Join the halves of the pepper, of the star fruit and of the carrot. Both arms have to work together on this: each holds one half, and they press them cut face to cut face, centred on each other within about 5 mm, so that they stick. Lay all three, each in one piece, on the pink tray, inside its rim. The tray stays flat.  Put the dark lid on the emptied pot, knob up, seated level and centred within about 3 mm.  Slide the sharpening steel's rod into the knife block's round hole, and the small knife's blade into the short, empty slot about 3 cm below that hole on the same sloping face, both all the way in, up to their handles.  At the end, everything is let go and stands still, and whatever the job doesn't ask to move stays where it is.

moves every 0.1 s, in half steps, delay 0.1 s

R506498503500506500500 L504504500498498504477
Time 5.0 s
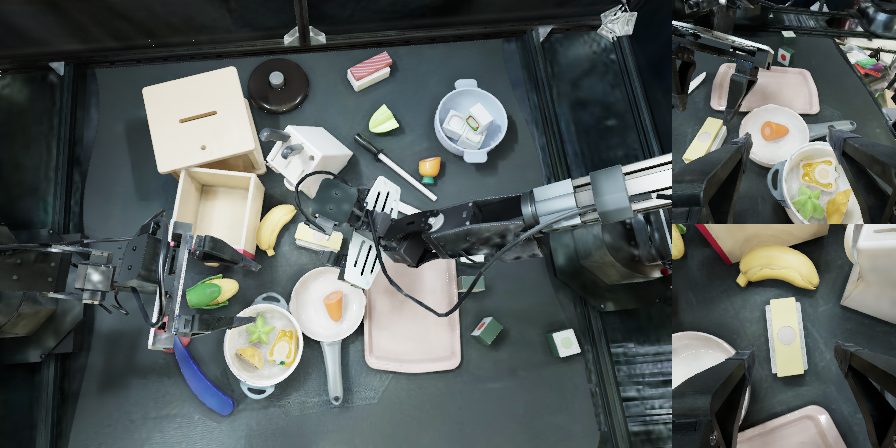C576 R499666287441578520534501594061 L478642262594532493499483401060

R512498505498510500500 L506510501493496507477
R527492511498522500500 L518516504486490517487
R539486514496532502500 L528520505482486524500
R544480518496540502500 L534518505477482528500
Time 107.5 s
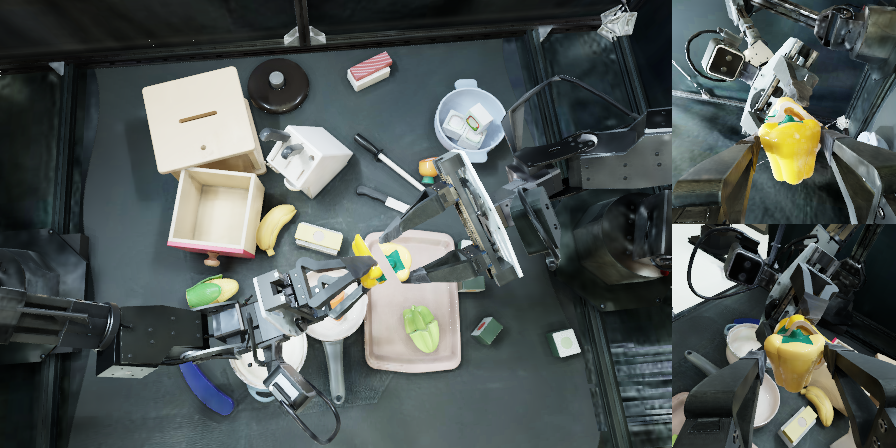C576 R517619268412518455452462579043 L515620266593481530523597491046

L500496498
hold
hold
L500496498
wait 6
R496500502 L504500498
R494500503500502498490 L506500499
R490500501 L510500499
R488500497 L512498501
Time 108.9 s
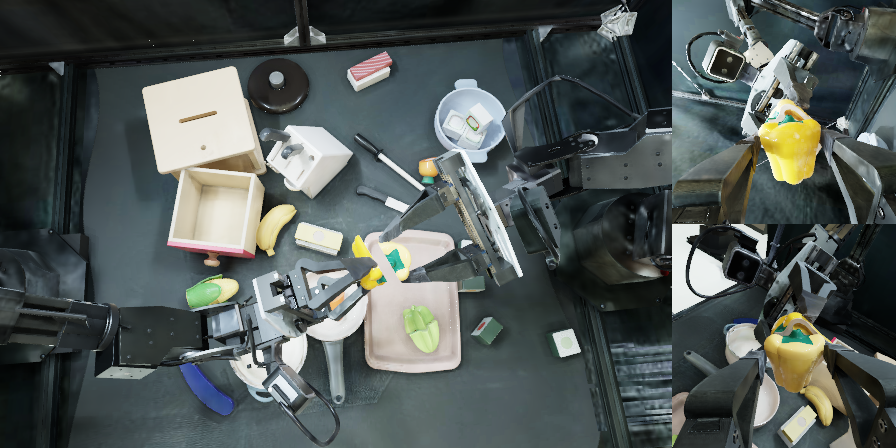C576 R517619268412518456453463580043 L515620266593481530523597490046

R486498495 L514496503
R487496491 L516496506
R489496493 L516496504
R490498497 L514496503
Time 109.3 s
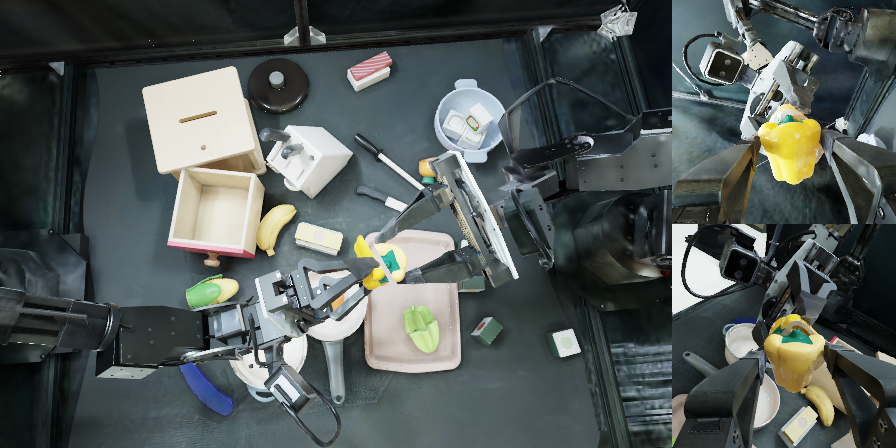C576 R516620268412518456453464580043 L515620266594482530522597490046

R490496499 L514496503
R492496499 L512498503
R494498499 L510498501
R494500499 L510500501
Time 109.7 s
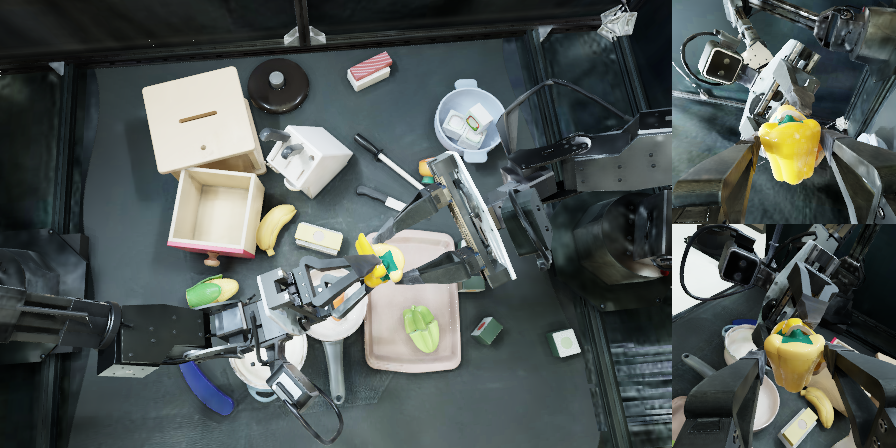C576 R515619267412518456453463580043 L516620266593481530523597490046

R494500499 L510498499
R496498500 L508498497
R496498500 L510498499
R494498499 L510498499
R494498499 L510498499
R494498499 L510498499
R496498500 L510498499
R496498500 L510498499
R494498499 L510498499
R494498499 L510498499
R496498500 L510498499
R494498499 L510498499
R496498500 L510498499
R498496500 L508498499
R498496502 L506498497
R500498502 L504500496
R502498502 L502500496
R502496504
R502496502
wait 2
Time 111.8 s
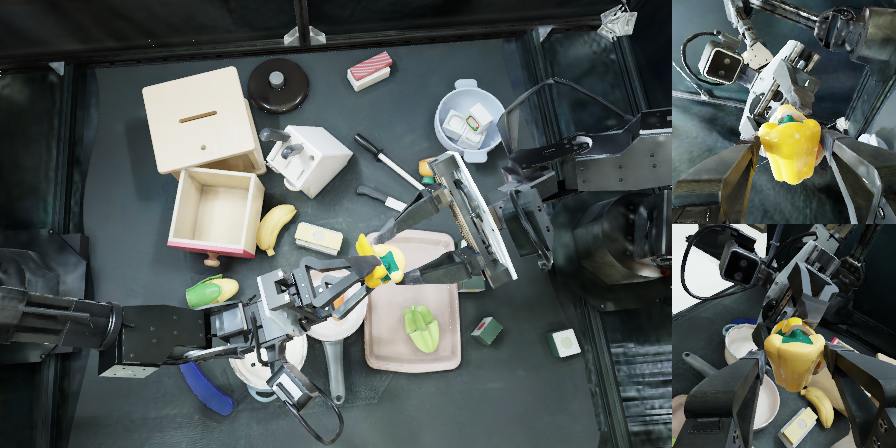C576 R516619267412518456452463580043 L516619266593481530523597490046

hold
hold
hold
hold
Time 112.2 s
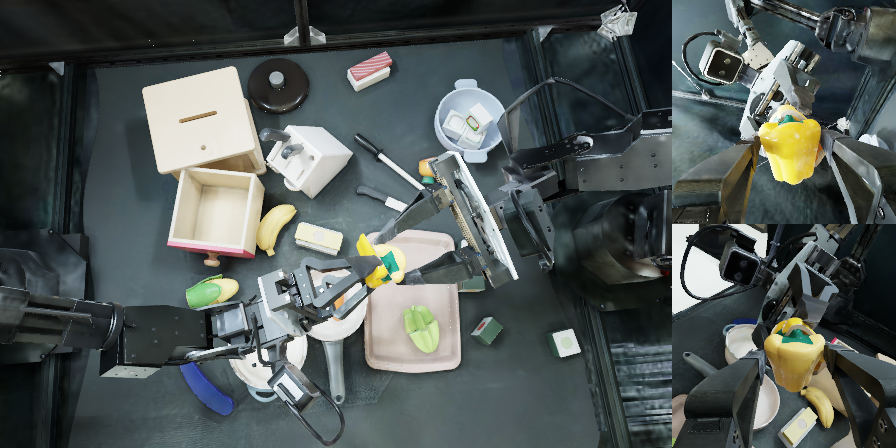C576 R516619267412519456452463580043 L516619266593481531523597490046

hold
R500500500
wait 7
L500500500
L500500500
R504508500502502496490 L500500500502500500515
R506516503503502490490 L500498500502500500515
R514532503506504477490 L500500500500500500513
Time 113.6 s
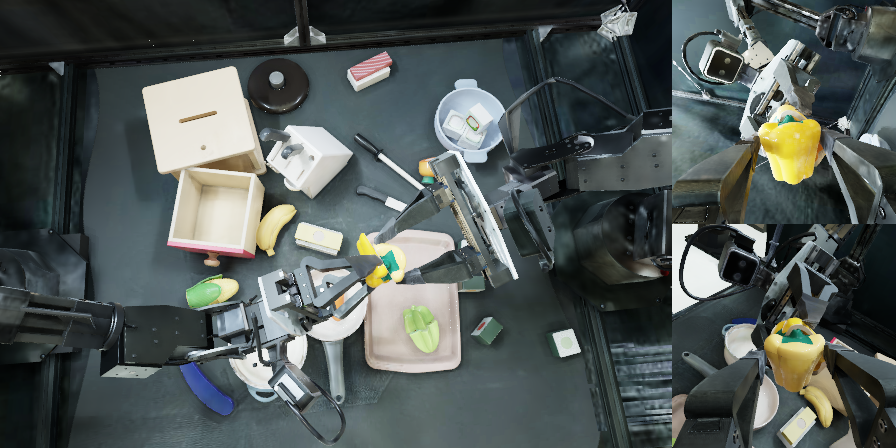C576 R516620268412520458453463580043 L516619265593481530523597491057

R520548502509504467490 L500500504
R522556500514504461490 L487500507
R522556498516502459490 L478502504
R521552494518500460490 L450508501500496502500
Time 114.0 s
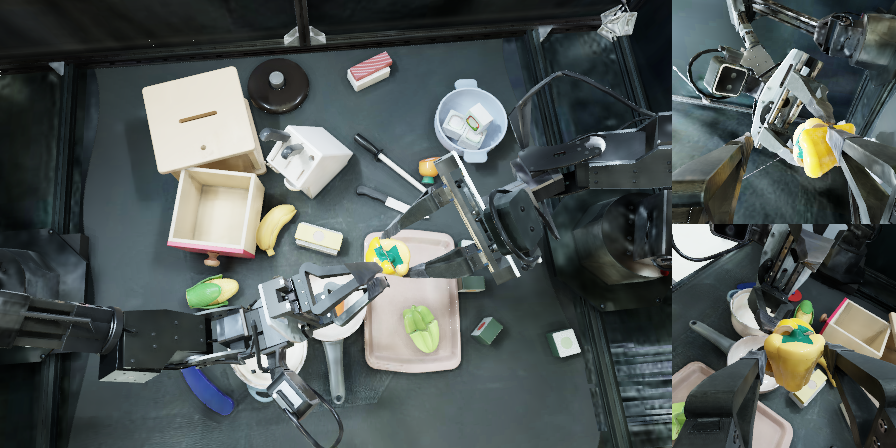C576 R520630270417542463450473582043 L516620264594481530523597491060

R520548496520500462490 L428512495498496504500
R512532497516498475490 L436506492
R510528499516496479490 L437510512495494510500
R510532499514498475490 L432514538492490517500
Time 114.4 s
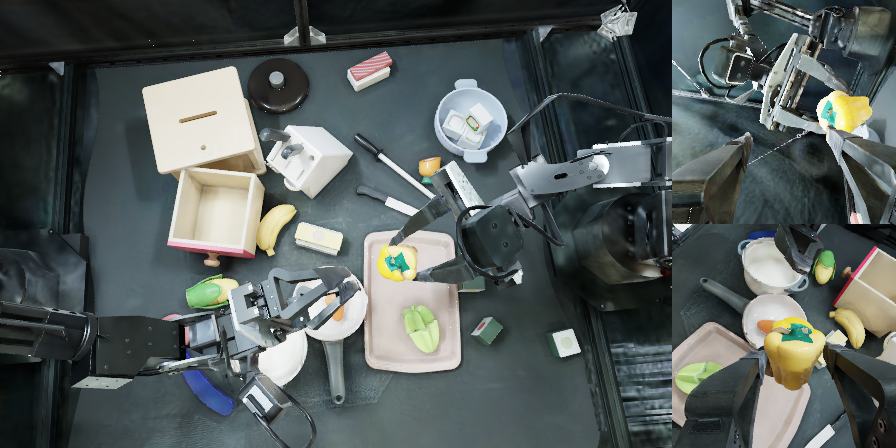C576 R523637271427560468446478581042 L506622263594484531520598490060

R510534497513500473490 L429518549492488521500
R510534497515498473490 L428522553490486523500
R512536499515498473490 L426524559490484525500
R512536499515498473490 L426524559490484525500
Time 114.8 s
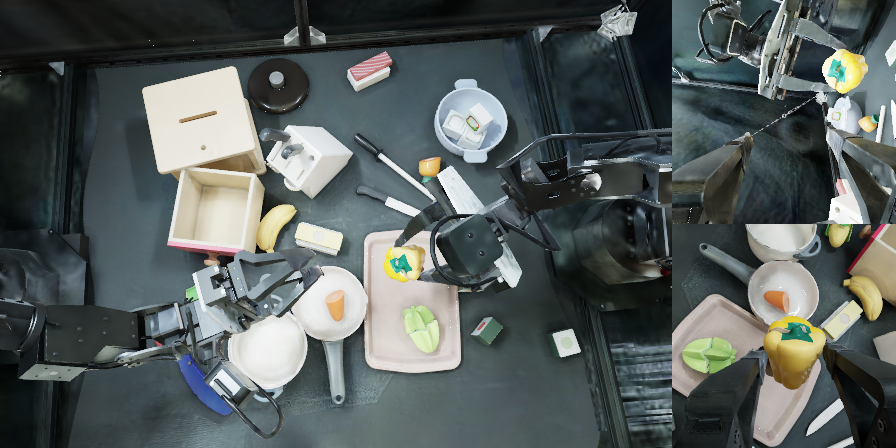C576 R526644272438574473445484582042 L495625270593498537508599486060

R512536501515498473490 L426526561489484527500
R510534499515498473490 L424530559489486527500
R510534501513498473490 L426530559489486527500
R510532499512498475490 L424532559489486527500
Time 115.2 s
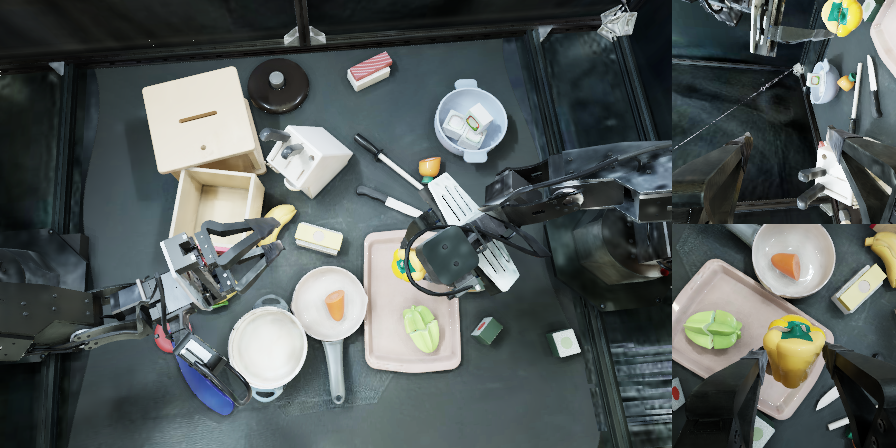C576 R530651273452585479444489582042 L484628279589513544494598481060

R512536501513498473490 L424532557489486527500
R510534499513498473490 L426534555487486527500
R510536499513500471490 L426534555487484527500
R510534499513500473490 L429534551488486525500
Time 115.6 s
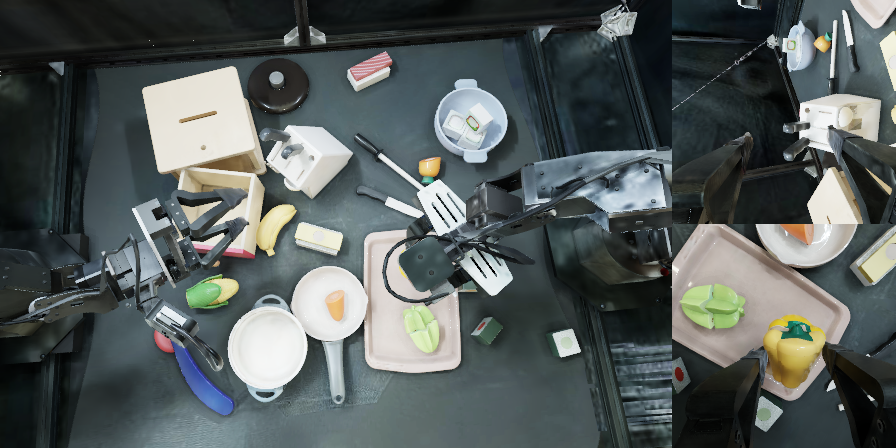C576 R533657274469594485445495583041 L473631288582528549481595476060

R508532501510498475490 L433534546488486523500
R502518498508496485490 L455528530490490515500
R502522498507498487490 L466524521493492511500
R502526498507498487490 L472524515495496512500
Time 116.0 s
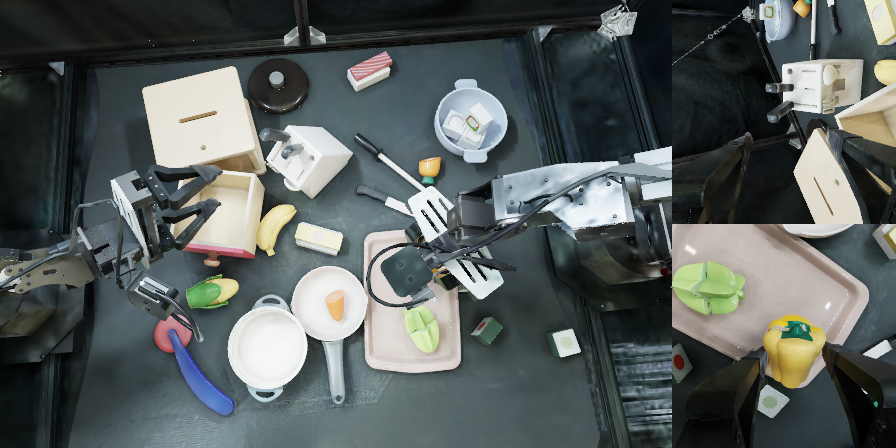C576 R535662274481598489446499584041 L465633294577537552475592471060

R504528496508498485490 L472522517495496512500
R498516496507496493490 L479520512495496508500
R496514496504496498490 L485518507497496506500
R494512495 L492518503
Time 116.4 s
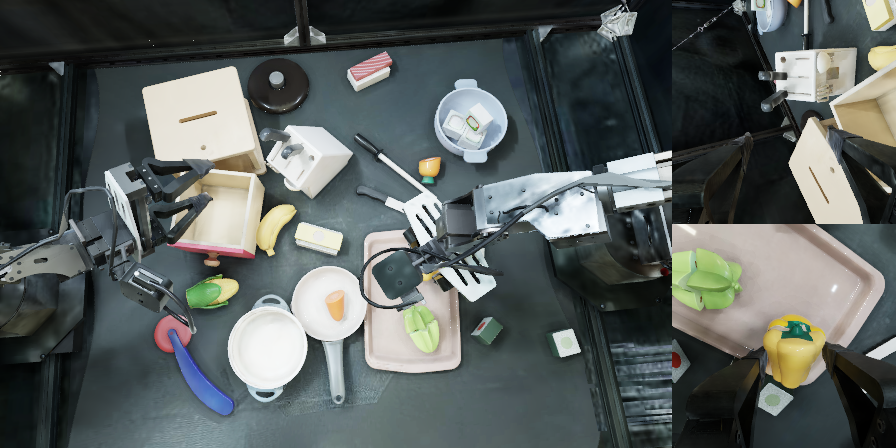C576 R537667275489599491447501585041 L463634296575540553473591469060

R494516495 L492516501
R497518494502496500490 L492518501
R501518494 L494516501
R503516494 L494514501
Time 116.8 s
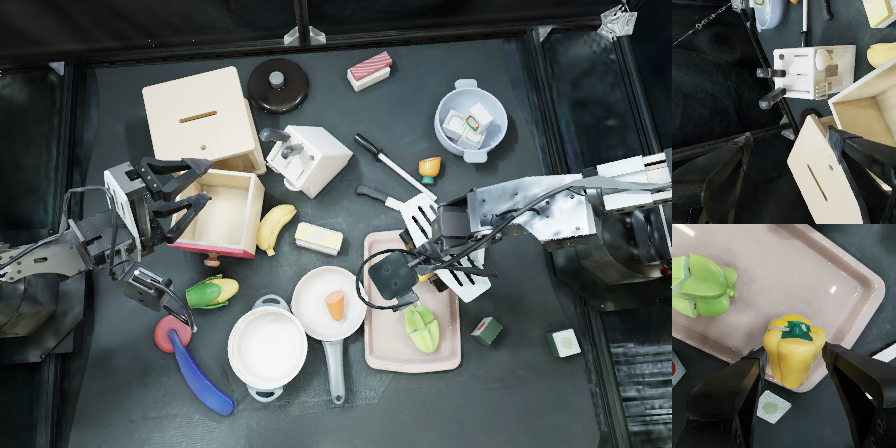C576 R536669275488599492447501585041 L462634296574541553472591469060

R505518494 L496512500
R505514494502494498490 L498508500
R505510494502494498490
R505506494502494500490
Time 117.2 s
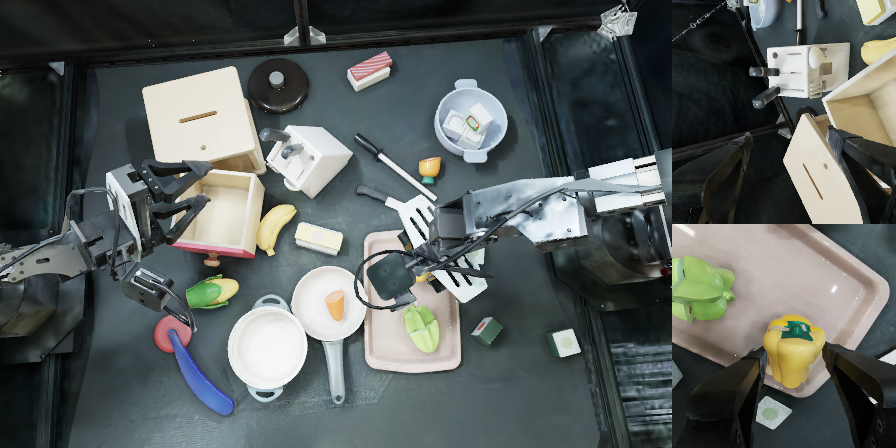C576 R536670275489599492448501585041 L462636296574542553471590469060

R505504494502494500490
R502502496504494500490
R504504496504494500490
R504504496
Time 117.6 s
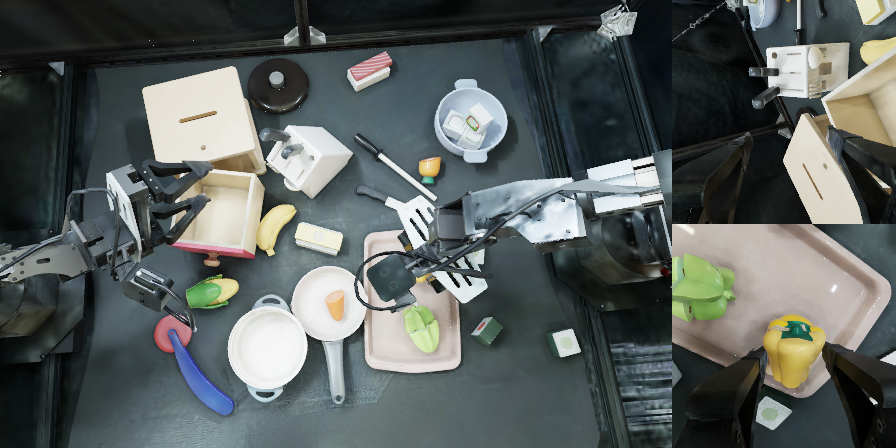C576 R536671274489599492446500584041 L462636296574542553471590469060

R502502496
hold
hold
hold
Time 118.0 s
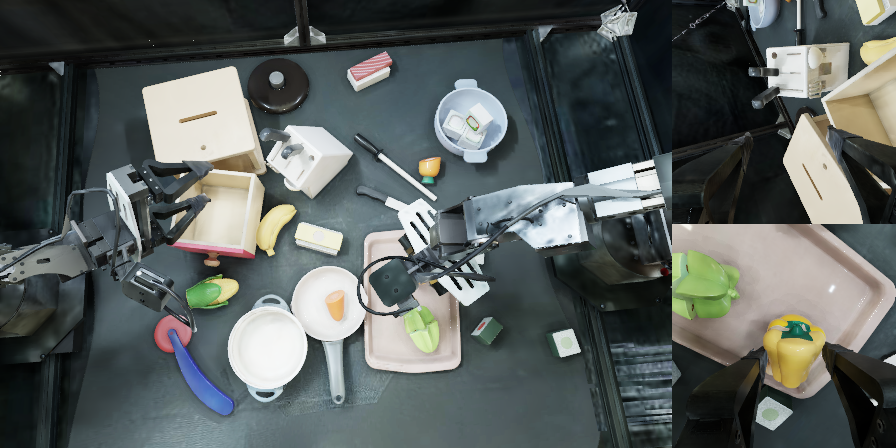C576 R536671274489599493445500583041 L462636296574542553471590469060

hold
R498498502
R496496504
R491490507
R487488511
R483484512
R479484514
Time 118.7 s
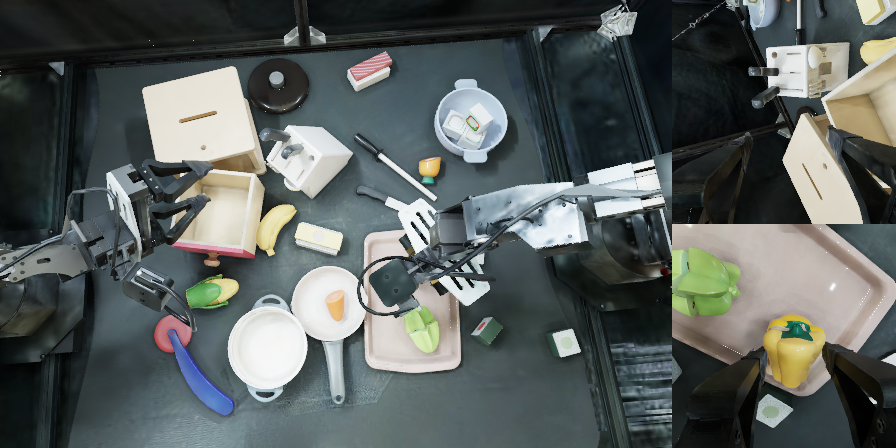C576 R536670274490599493444500583041 L462636296573542553471590469060

R483488510500502502520
R485492507498502502520
R487494507500502502517
R487494507
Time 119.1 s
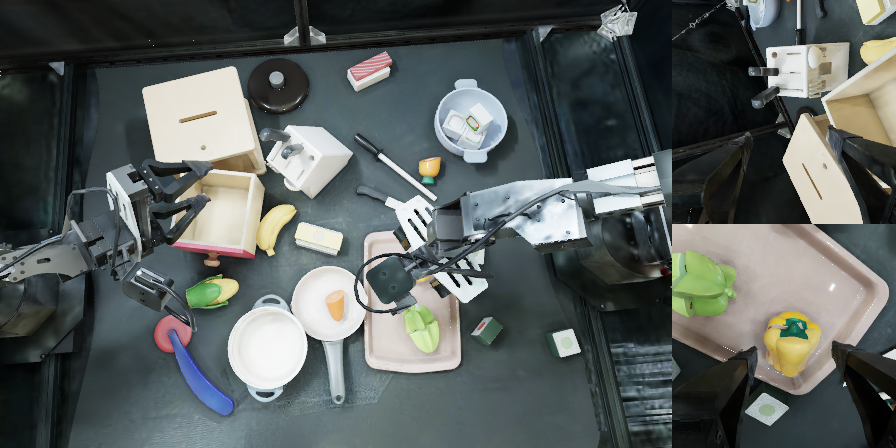C576 R535670275490599493445501583059 L462636296573542553471590469060

R489496507
R489496507
R489496505
R494498503
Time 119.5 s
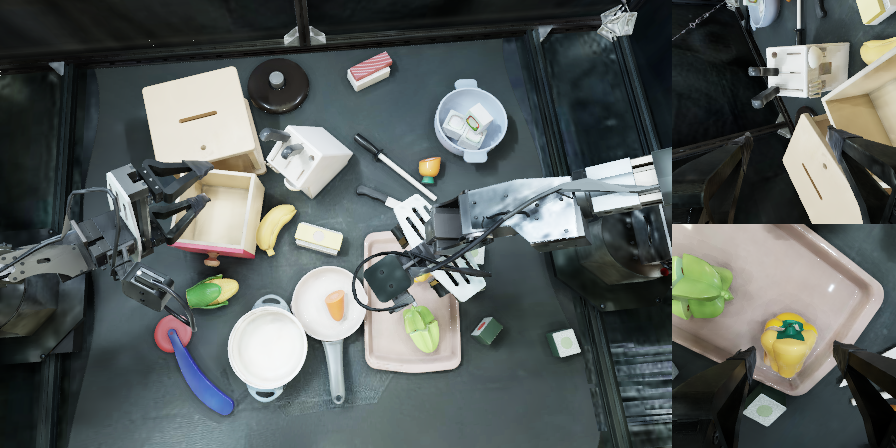C576 R534669275489599493445500584059 L462636296573542553471590469060

hold
R500486502
R504474502
R504442502500498502471
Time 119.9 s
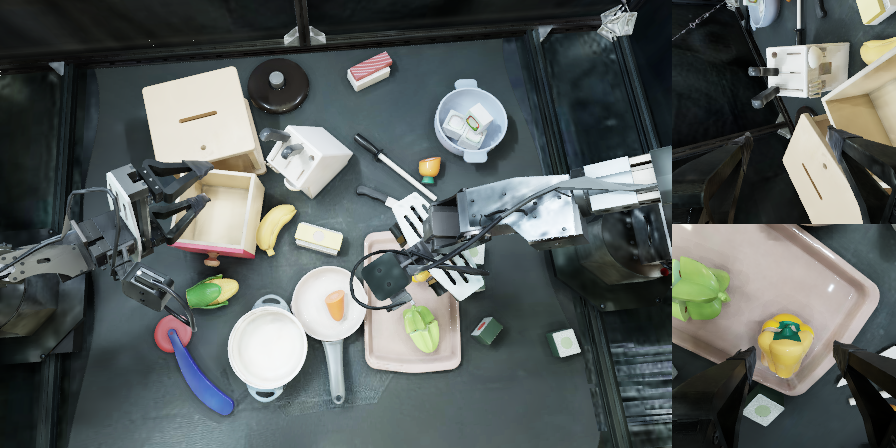C576 R534668276490599493445501584059 L462636296573542553471590469060

R502414504500496502471
R495430510498482502482
R490460515496470500500
R486486521496462500500
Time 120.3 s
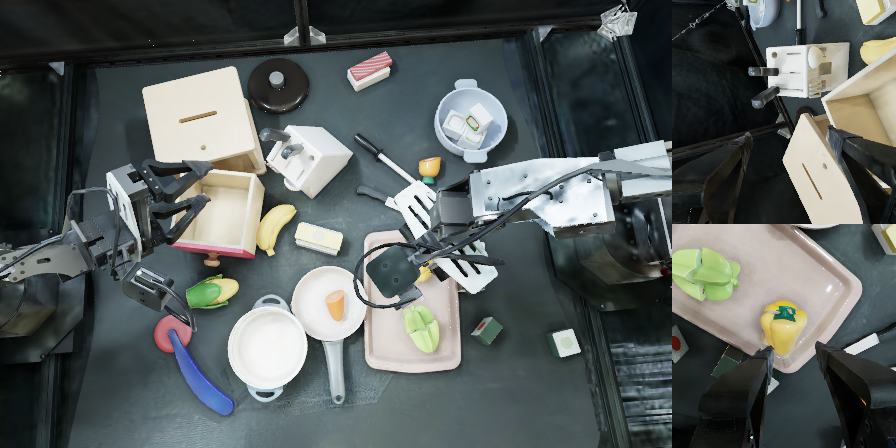C576 R534657277491599491437501577031 L462636296573542553471590469060

R486498519496458498500
R486504519496456496500
R486506519494458495500
R486506519494458495500
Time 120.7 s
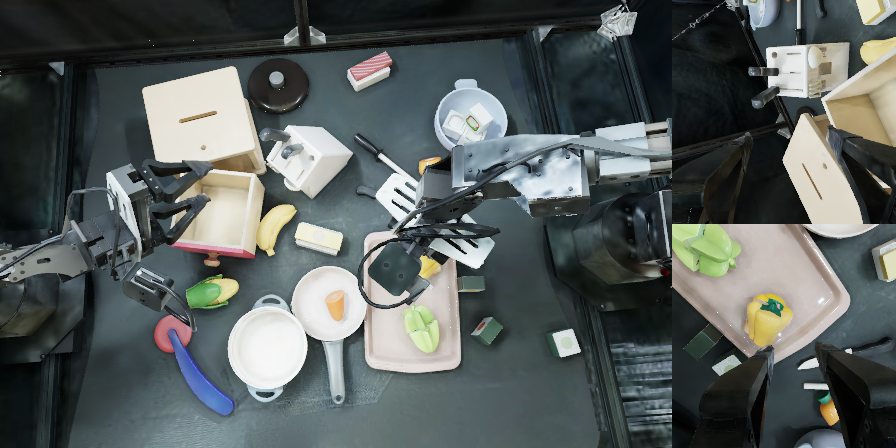C576 R531657281494599487420503559031 L462636296573542553471590469060

R488506519494458495500
R488506519496456496500
R486506519494456495500
R486506519494456495500
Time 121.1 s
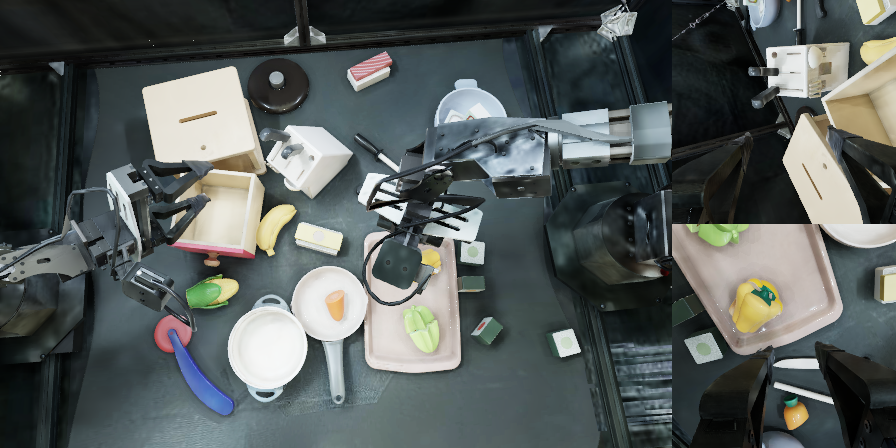C576 R529659284501599484406506534031 L462636296573542553471590469060

R486506519494458495500
R488506519496458496500
R488504519496456496500
R488504521496456496500
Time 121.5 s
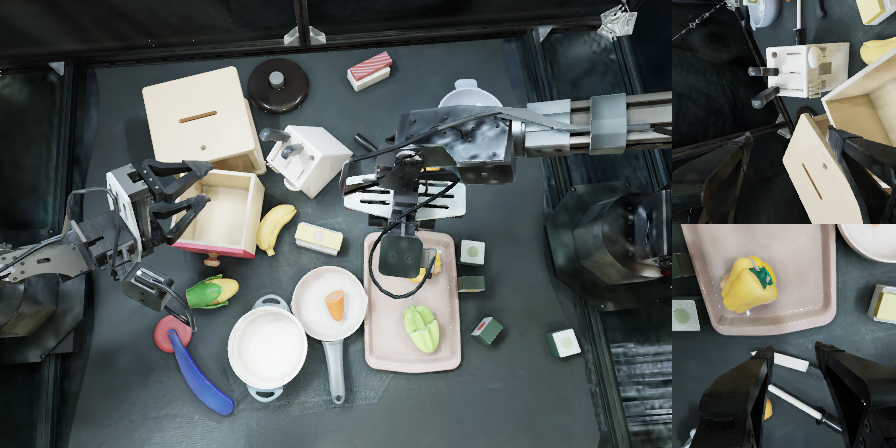C576 R526660288508598482400509503031 L462636296573542553471590469060

R488504523497456494500
R490506521497456494500
R490504521497454494500
R490504521496454496500
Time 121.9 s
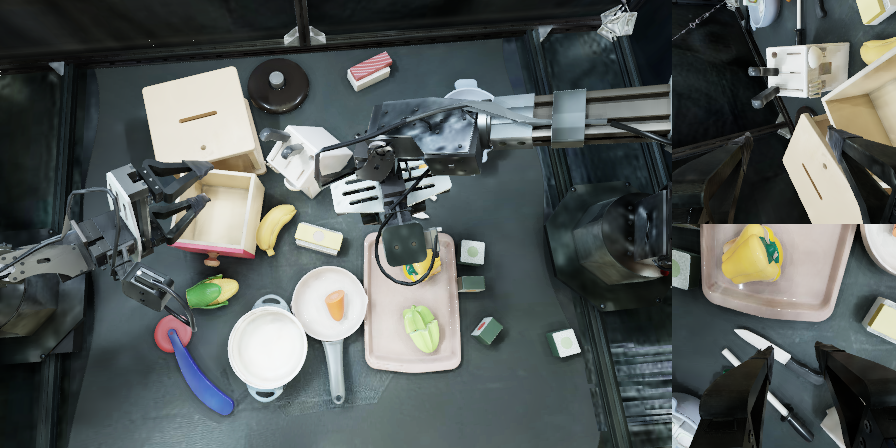C576 R523662292516597483404512475031 L462636296573542553471590469060

R488504521496456496500
R488504521496456496500
R490504521497456494500
R492504523497454494500
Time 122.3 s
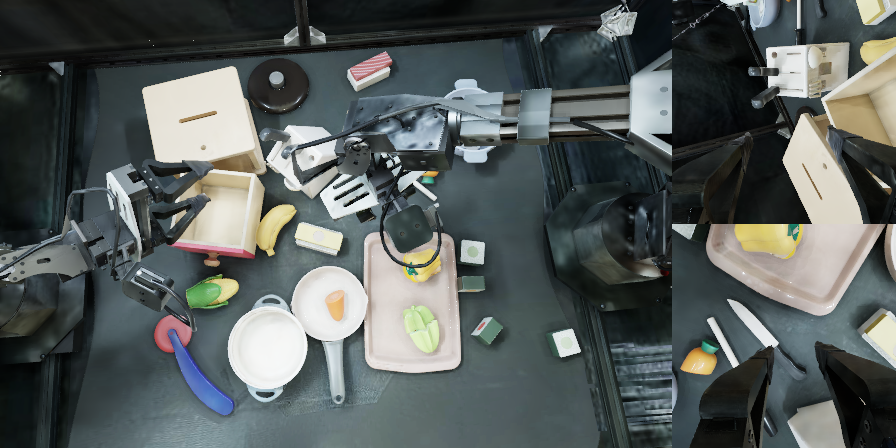C576 R521663296522597486415512448031 L462636296573542553471590469060

R492502523497454494500
R490500521496456496500
R490502523496456496500
R490502523498456496500
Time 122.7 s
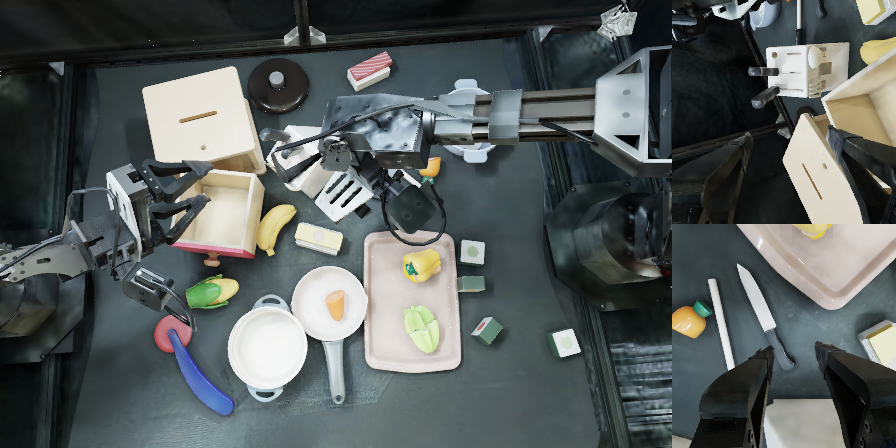C576 R518664300528596491434512426031 L462636296573542553471590469060

R490502523498456496500
R490502521496456496500
R490500521498460496500
R495498514498470496500
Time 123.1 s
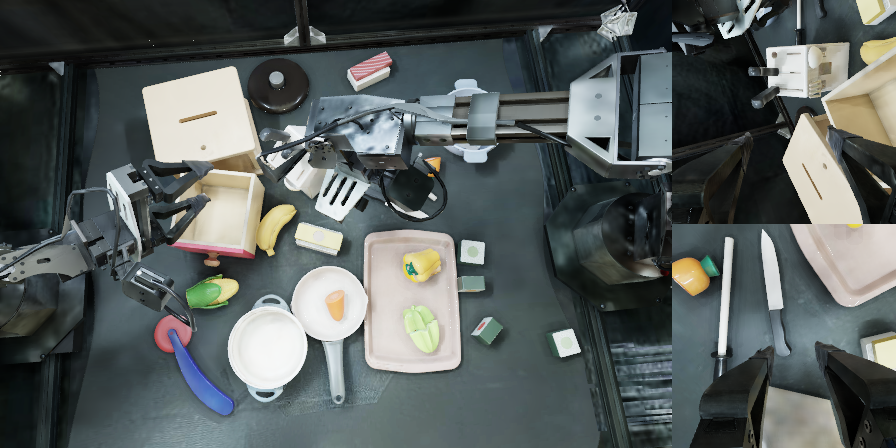C576 R516666304531595496456511411031 L462636296573542553471590469060

R499502508500484498500
R504506504500492498500
R506510503500494498500
R508512501500494498500
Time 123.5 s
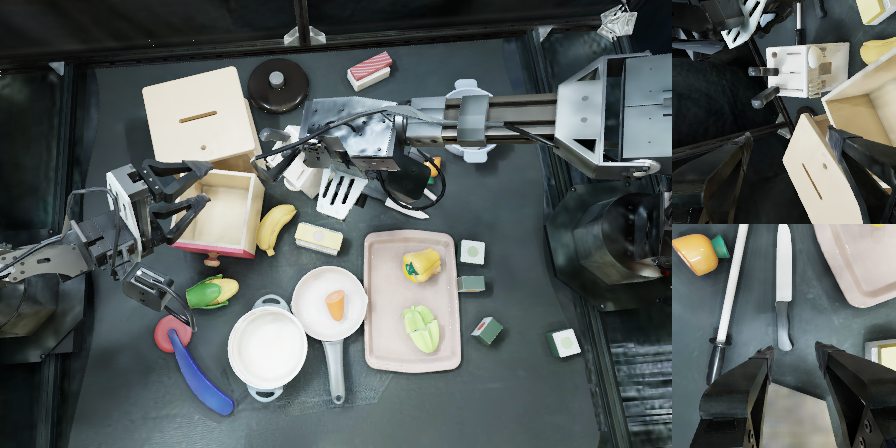C576 R515667305532595498463511408031 L462636296573542553471590469060

R510510501
R512506501
R512502499
R512500499
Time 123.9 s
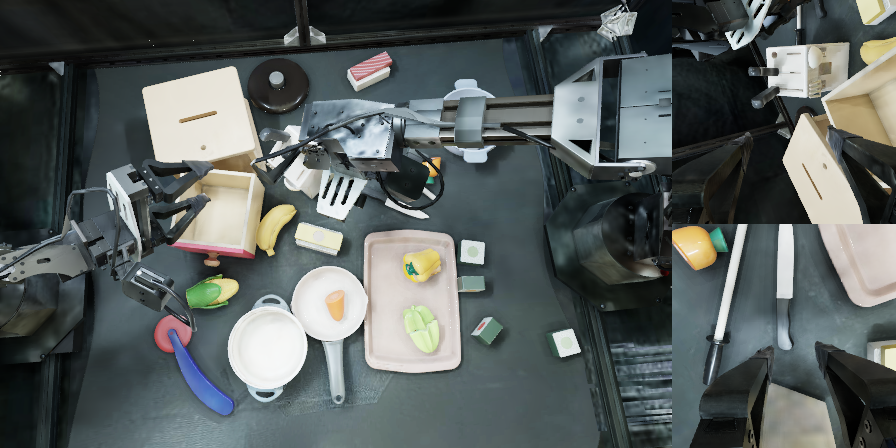C576 R515668306531595499464511407031 L462636296573542553471590469060

R514502499
R512502499
R510498499
R504498498
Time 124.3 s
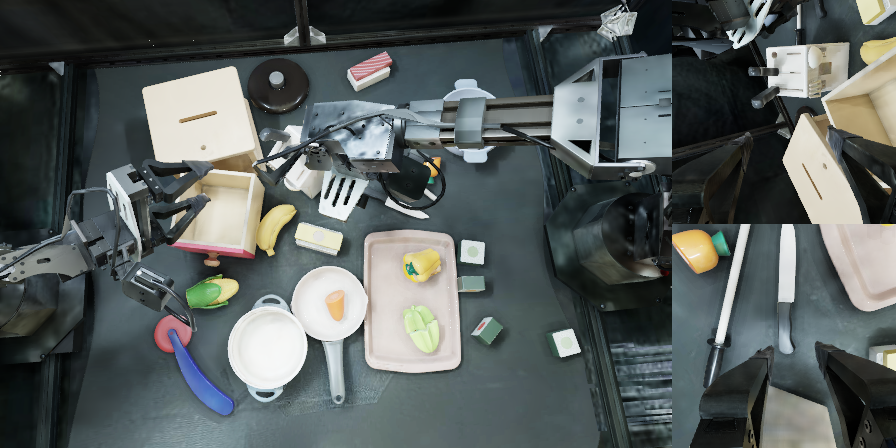C576 R516669306532595499464511407031 L462636296573542553471590469060

R504498498
R500494500
R500496500
R500496500
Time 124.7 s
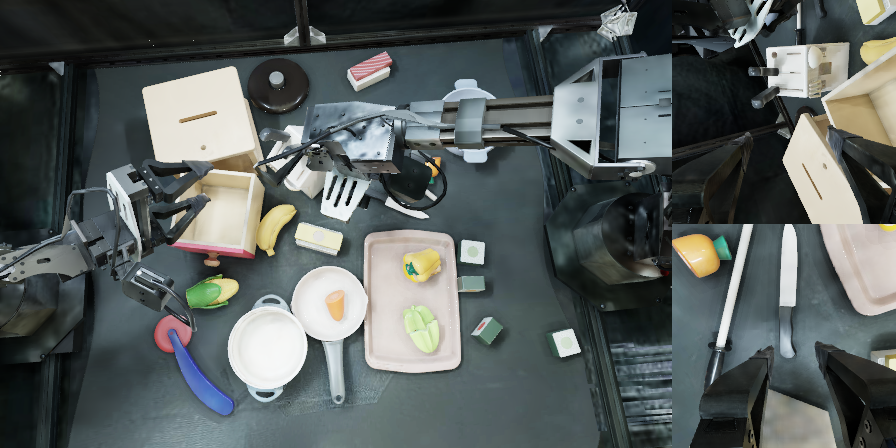C576 R516669306533594499465511407031 L462636296573542553471590469060

R498496500
R498496500
R498496500
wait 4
R506512503496502496500
R512522505495504491500
R517536508495504491500
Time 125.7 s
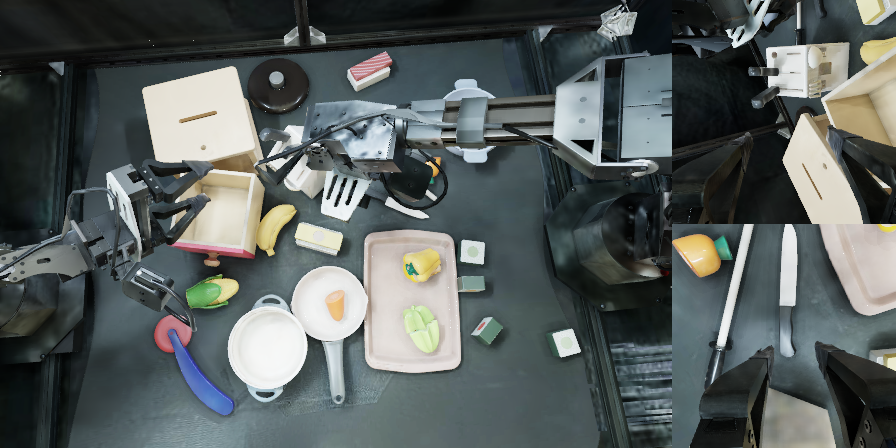C576 R517669306533594498465511407031 L462636296573542553471590469060

R519546508495504491500
R520546506495504491500
R516540504497502492500
R514534501499502494500
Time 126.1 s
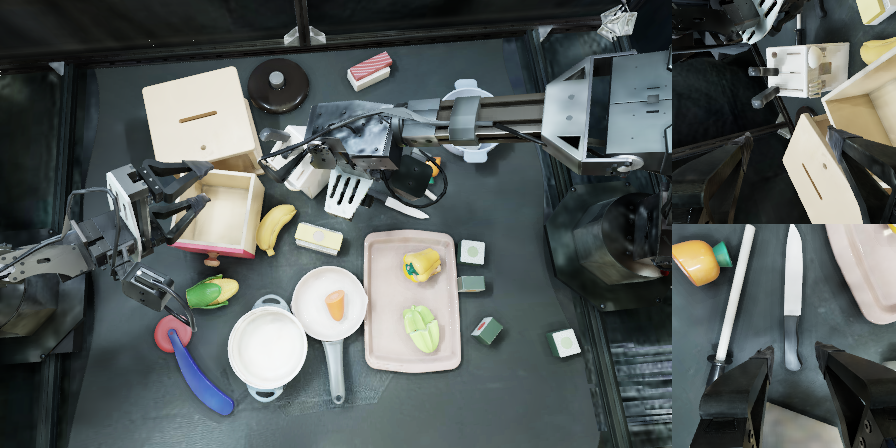C576 R519674307536593496463510408031 L462636296573542553471590469060

R514532501
R514530501
R514530501
R512526501
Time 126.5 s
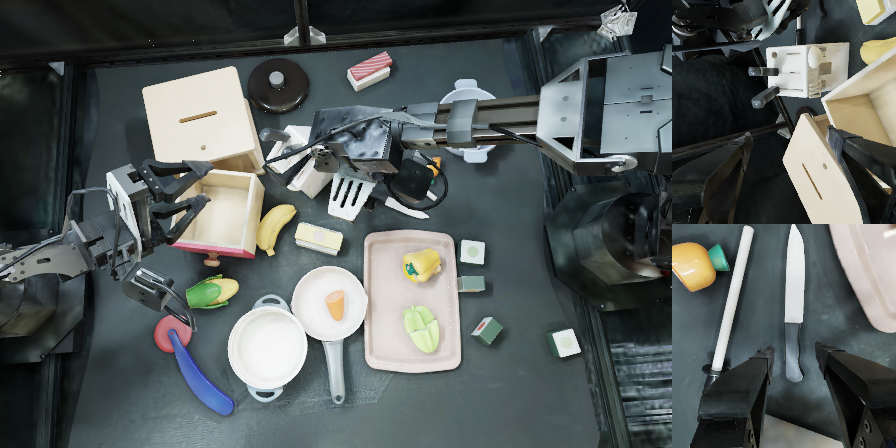C576 R520676306536593496463510408031 L462636296573542553471590469060

R510524501
R512524501
R510522503
R508518501
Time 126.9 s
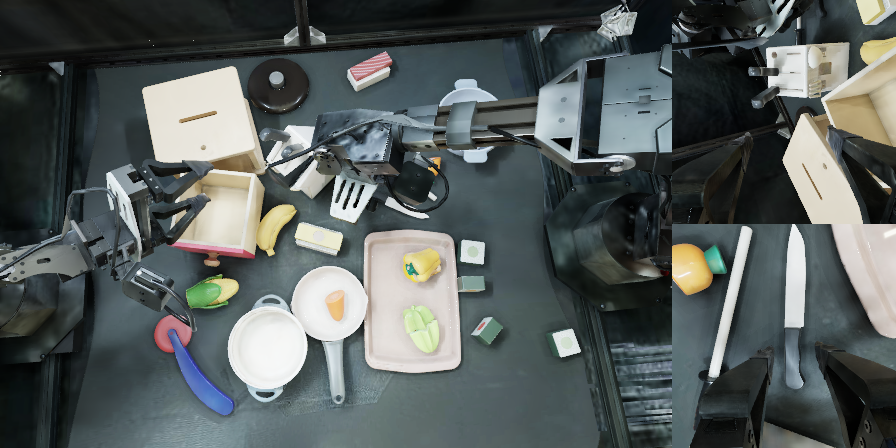C576 R521678306536593496463510407031 L462636296573542553471590469060

R508516501
R508516503
R508514503
R508514503
R506510503
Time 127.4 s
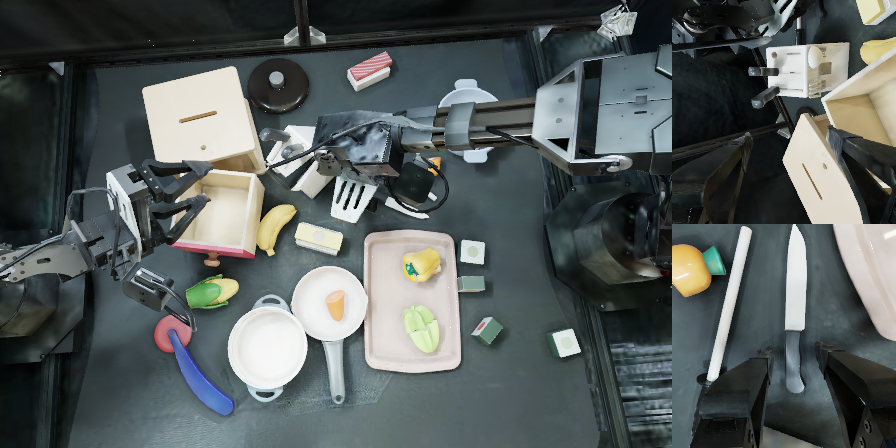C576 R521679306537593495463510408031 L462636296573542553471590469060

R504506502
hold
hold
hold
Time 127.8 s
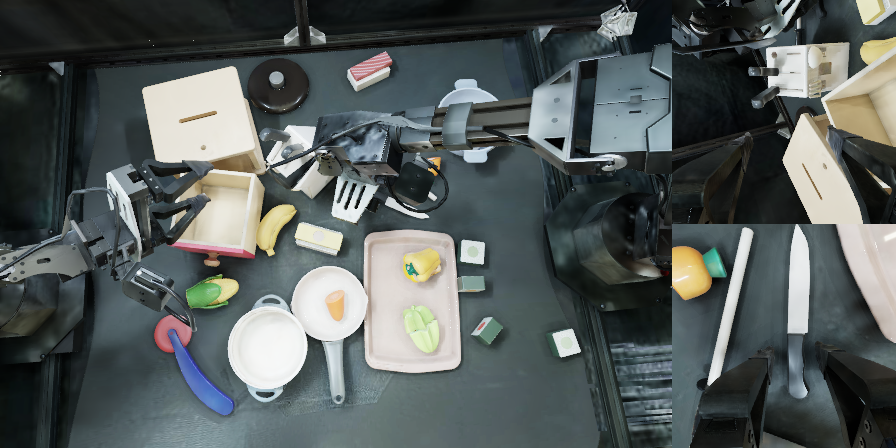C576 R522680307538592495463510408031 L462636296573542553471590469060

hold
R500500498498500500470
R500500500498500500470
R498500500500500500483
R500498500500500500490
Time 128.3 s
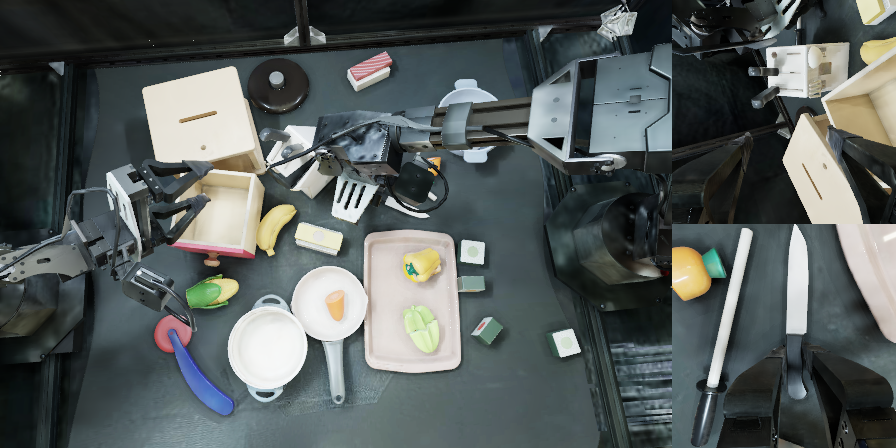C576 R522680307538592495463510408011 L462636296573542553471590469060

R500500500500500500490
R500498498500498500490
R500492500
R500486500
R498460500
R496434500
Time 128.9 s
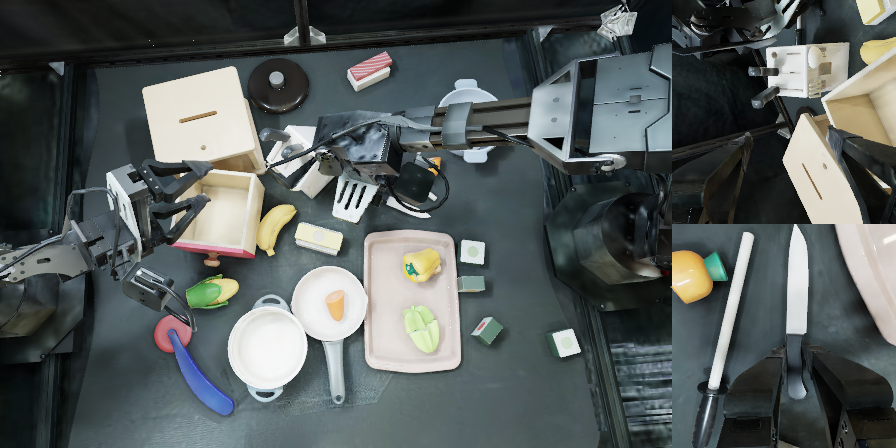C576 R523679306540591494463510408011 L462636296573542553471590469060

R490428499
R486436503501500506490
R486460503501500506490
R486474501501500508490
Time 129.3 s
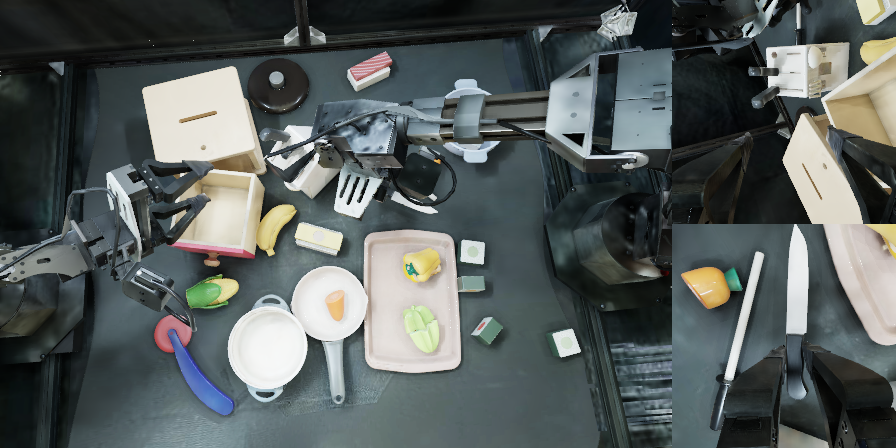C576 R523671306541591494463511408011 L462636296573542553471590469060

R488482503501500508490
R488482503501500506490
R488482501501500506490
R488484503501500506490
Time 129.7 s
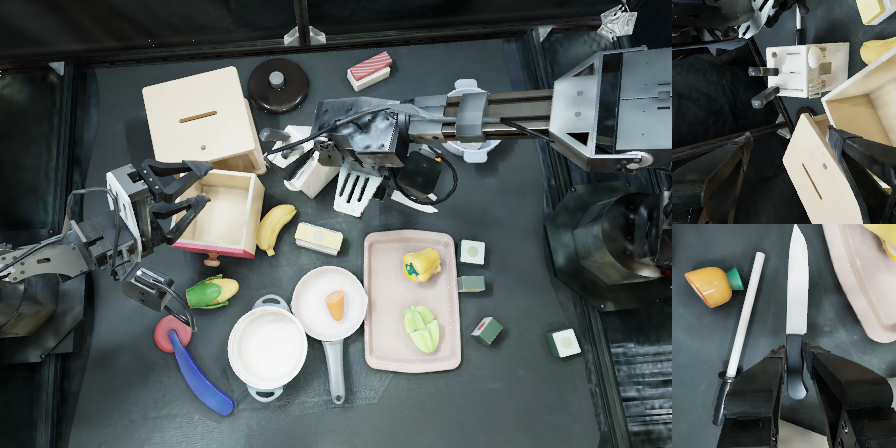C576 R523671306540591494463510408011 L462636296573542553471590469060

R490486501
R492492499
R496496500
hold
